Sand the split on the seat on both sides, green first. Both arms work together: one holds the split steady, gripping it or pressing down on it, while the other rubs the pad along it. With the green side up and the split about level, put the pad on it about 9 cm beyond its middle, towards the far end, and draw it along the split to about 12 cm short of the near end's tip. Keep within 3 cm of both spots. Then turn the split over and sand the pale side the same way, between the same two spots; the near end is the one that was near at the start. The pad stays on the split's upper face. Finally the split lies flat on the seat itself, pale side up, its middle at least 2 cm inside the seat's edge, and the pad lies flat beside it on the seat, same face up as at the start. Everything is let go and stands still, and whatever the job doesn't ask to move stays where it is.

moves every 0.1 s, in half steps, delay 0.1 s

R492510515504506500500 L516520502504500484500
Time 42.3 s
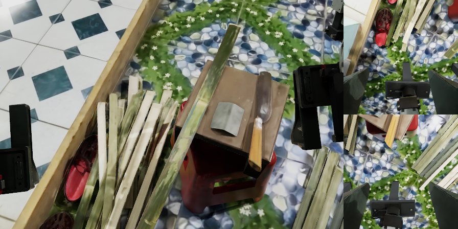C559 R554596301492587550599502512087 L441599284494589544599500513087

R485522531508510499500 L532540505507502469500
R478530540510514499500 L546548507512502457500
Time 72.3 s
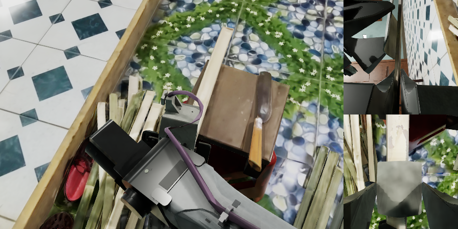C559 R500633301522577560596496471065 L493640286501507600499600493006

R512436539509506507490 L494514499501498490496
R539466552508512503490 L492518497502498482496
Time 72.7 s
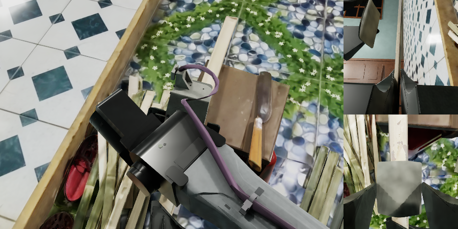C559 R506627308524575561594498465065 L494640287501504600508600496006

R544496565508510499490 L485530525496502477496
R546504561506510497490 L487528529495506475496
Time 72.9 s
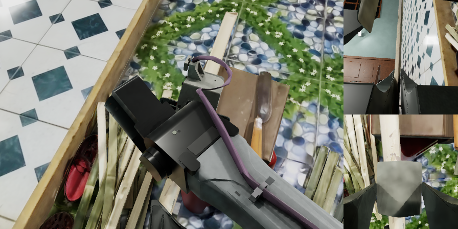C559 R509626313525574562592501461065 L492641289500504600513599496006

R550514557505510494490 L497524530493510475496
R552522558503512494490 L502520534491514475496
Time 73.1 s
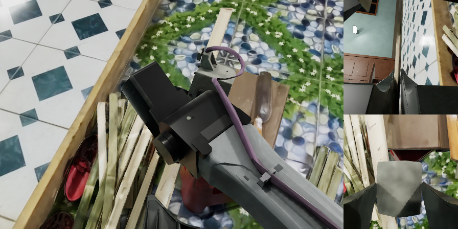C559 R512627317527573563591502458065 L491642291501505600517598495006

R553528552501512492490 L505512533491514473496
R555534550499512490490 L510506523495510471496
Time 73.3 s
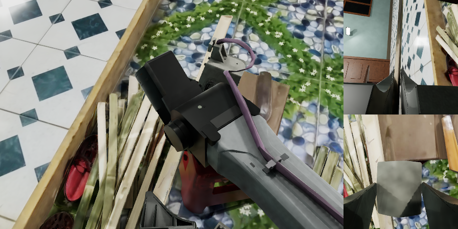C559 R516627322530572563589503455065 L490645293503509600519598490006

R555536552501512490490 L517506514499508474496
R557534548501512490490 L515512508498506478496
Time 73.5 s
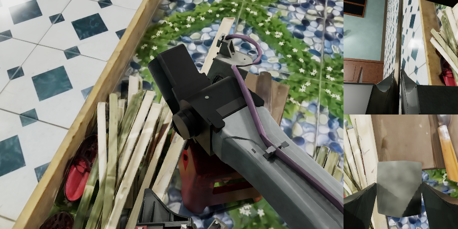C559 R520629327532571563587503451065 L490646295506511599524596488006

R556546544499512490490 L510524505497502486496
R550554539499510490490 L504532504497500492496
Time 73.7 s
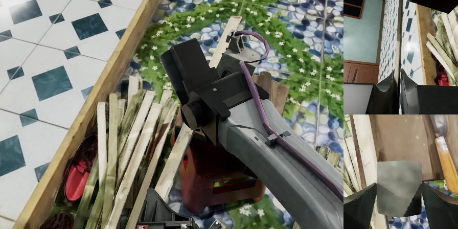C559 R524631332535570562585504448065 L491647295508511599529595487006

R545556533499508492490 L502536502494498495496
R535544516497506492490 L500526502
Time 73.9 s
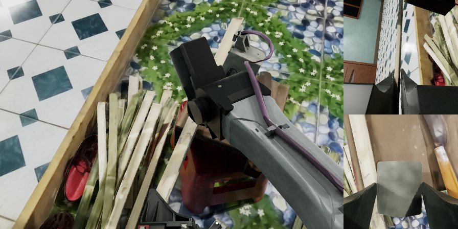C559 R528635336537569562584504446065 L492649295509511599530594487006

R525540509497504492490 L498518502
R519538508497504494490 L496514502
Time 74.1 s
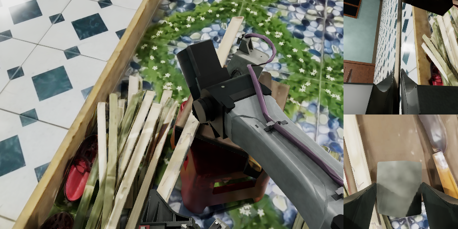C559 R530638337539569562583503444065 L492650295509511599531594487006

R519542506497504494490 L496514500
R520540504497504494490 L496512500
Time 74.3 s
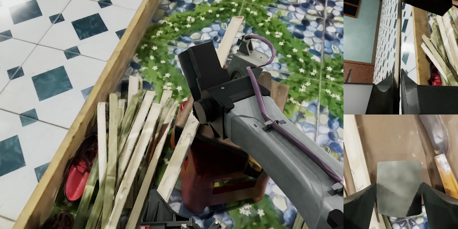C559 R531641339539568561582503444065 L492651296509511599532594487006

R514530501497502494490 L496512500
R512526499497502494490 L496510500
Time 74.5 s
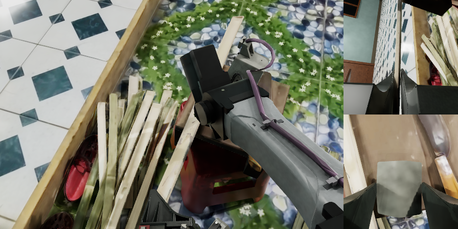C559 R531643339540569561582503443065 L492651296508512599532594486006

R510526499497502494490 L496508500
R510530497497502494490 L498506500
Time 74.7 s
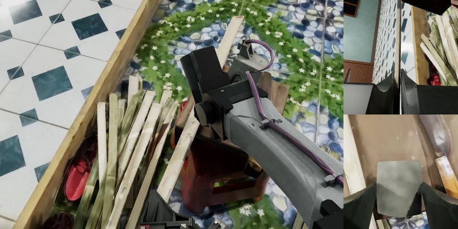C559 R531643339540568561582503443065 L492652296508512599532594486006

R510528497497502494490 L498504500
R511526495497502494490
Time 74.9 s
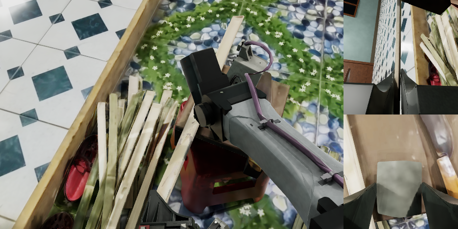C559 R531645339540569561582503443065 L492652296508512599532594486006

R510526497499502494490
R510522497499502494490
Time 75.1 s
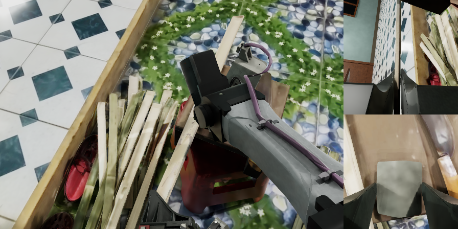C559 R531646339540568561582503443065 L492652296508512599532594486006

R511518495497502494490
R510514497497502494490
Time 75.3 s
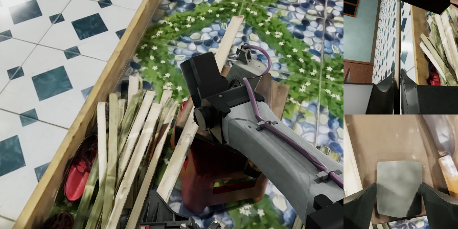C559 R532646339540568561582503443065 L492652296508512599532594486006

R508514497497502494490
R510512497497502494490
R508512497499502494490
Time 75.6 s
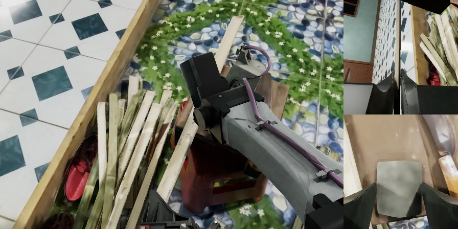C559 R532647339540569561582502443065 L492652296508512599532594486006

R508508497
R506506497
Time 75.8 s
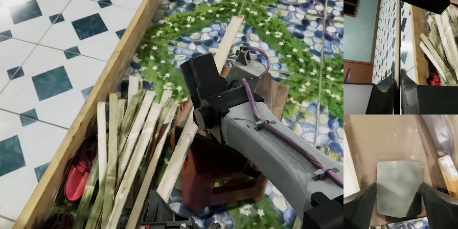C559 R532648339542568560582500443065 L492652296508513599532594486006

R502504500
hold
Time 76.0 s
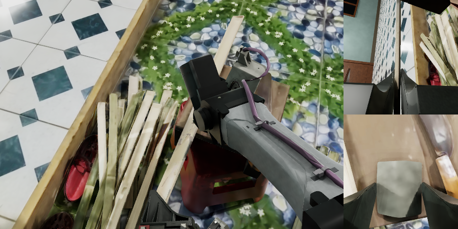C559 R533648339542568560582500443065 L492652296508513599532594486006

hold
hold
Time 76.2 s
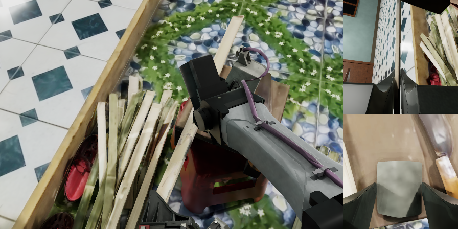C559 R533648339543568560582500442065 L492652296508513599532594485006

hold
R500502498498500502515 L500500500500500500540
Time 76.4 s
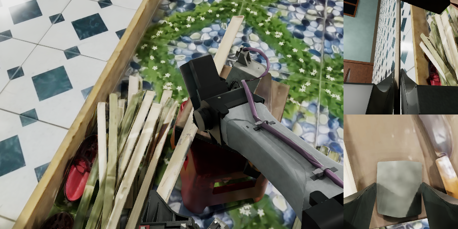C559 R533648339543568560582500442065 L492652296508513599532594485006

R500502498498500502515 L500500500500500500540
R498502498498500502511 L500496500502500498533
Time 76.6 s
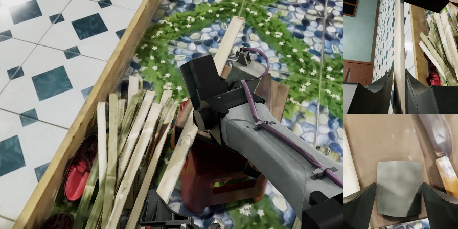C559 R533648339543567560582500442072 L492653295508514599531594485030

L500494500502500498507
L500494500
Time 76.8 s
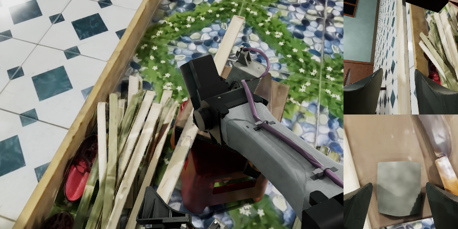C559 R533648339543567560582500442078 L492653295508514599531594485049

L500494500
L500494500
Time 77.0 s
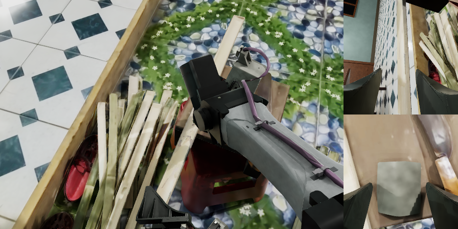C559 R533648339543567560582500442078 L492653295508514599531594485050

L500494500
R496496502 L513490495502502498516
R496490504 L523486490502500498517
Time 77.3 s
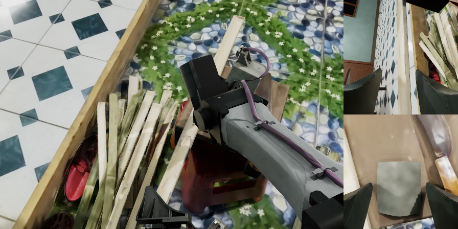C559 R533648339543567560582500442078 L492653295508514599531594485053

R495480506 L538478484502500498509
R495470512 L550468479503500494500
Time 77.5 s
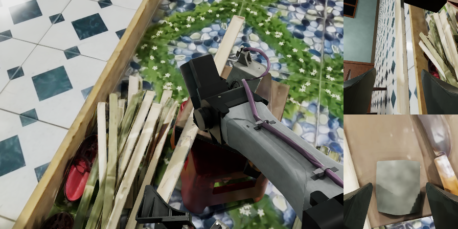C559 R533648338543569558582498442078 L494653294509515598528594483066

R497452514 L555458477503496488500
R496432518508500501500 L555452477504494484500
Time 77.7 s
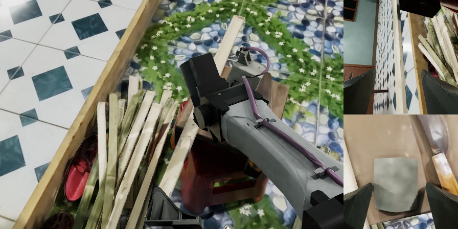C559 R533647337543571556582496443078 L499651292511516598527595482066

R497402508512500501500 L544426480500492476500
R501382494516500504500 L534402483497492470500
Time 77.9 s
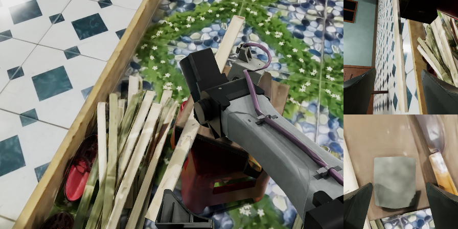C559 R533645337543571555582495443078 L502649291511517598526594480066

R502362480518500504500 L523364490499492456500
R500338476521500506500 L521342496499494450500
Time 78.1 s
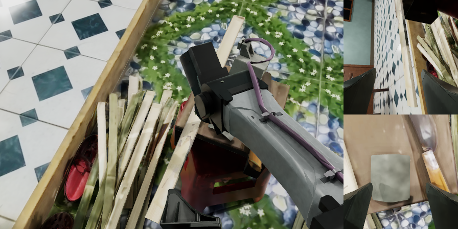C559 R535639333544573552582491443078 L504640290509521597530593477066

R497362494525500507500 L514386497502494458500
R493402507525500507500 L514434497505496466500
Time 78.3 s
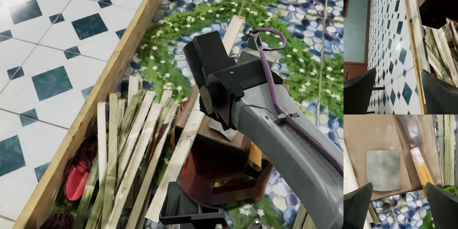C559 R535629331543572554582493443078 L505627290510519598541589479066

R493442507520500504500 L510484497500498484500
R494456503516500502500 L507498495499500494500
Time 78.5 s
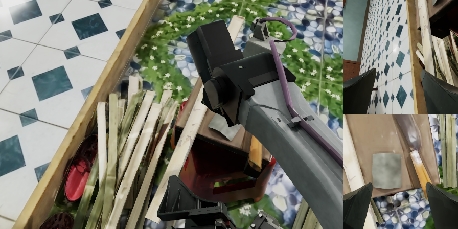C559 R535627332543571555582495443078 L506626290510518598545587479066

R493456505516500502500 L506494497501500494500
R493456505516500502500 L508492497501500494500
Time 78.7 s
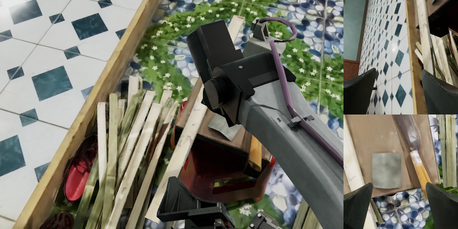C559 R535627332543571555582495443078 L506627290510519598545587479066

R497458506514502501500 L506492497
R501464506514502501500 L504492498
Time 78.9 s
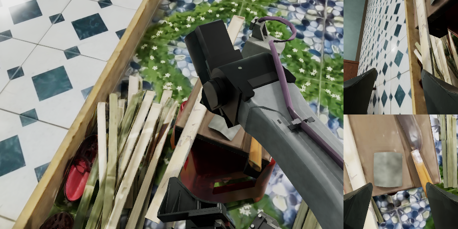C559 R534626332542571557582496443078 L506626290511519598546586478066

R501476506510502501500 L502494500
R500490502 L500496500
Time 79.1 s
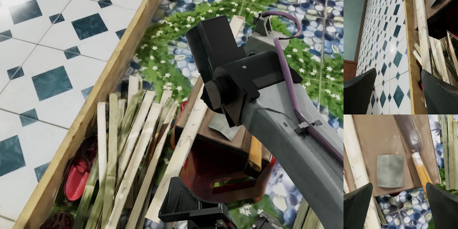C559 R534622332542569559582499443078 L507626289511518598547586479066

hold
R500504502
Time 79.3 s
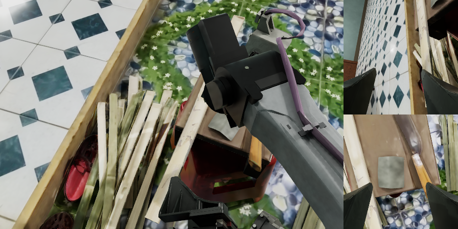C559 R535621332542568560582500443078 L507626289511518598547585479066

R500504502
R500504502
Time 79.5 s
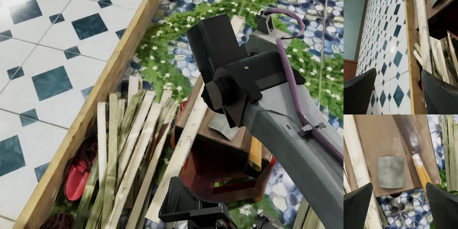C559 R534621332542568560582500442078 L507626289510518598547586479066

R500504502
hold
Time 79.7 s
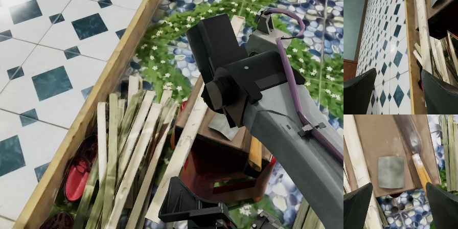C559 R534621332542568560582500442078 L507626289510518598547586479066

R500504500
hold
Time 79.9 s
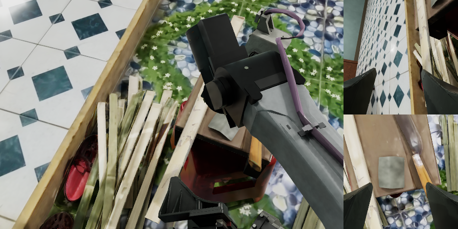C559 R534621332542568560582500442078 L507626289510518598547586479066

R500504500
R500504500
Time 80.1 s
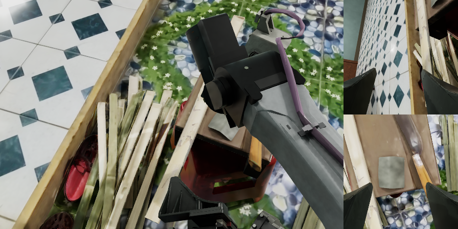C559 R534621332542568560582500442078 L507626289510518598547586479066

R500504500
hold
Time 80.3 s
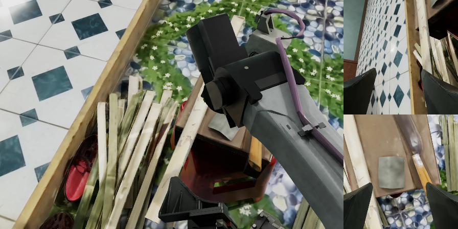C559 R534621332542568560582500442078 L507626289510518598547586479066

hold
hold
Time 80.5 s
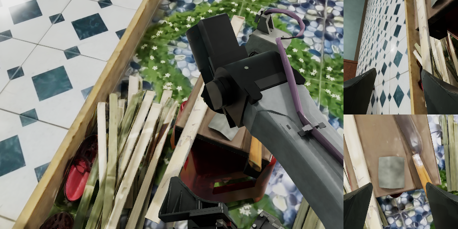C559 R534621332542568560582500442078 L507626289510518598547586479066

done
